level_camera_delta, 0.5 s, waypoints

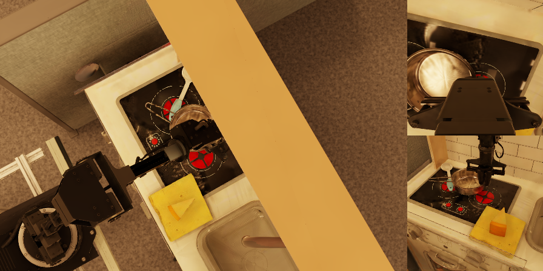R 13 1258 160, -3 100 -2, 66 0 -75, 7. Camera 1296, 0 99 14, 100 0 0

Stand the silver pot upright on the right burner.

R514495467501486499493
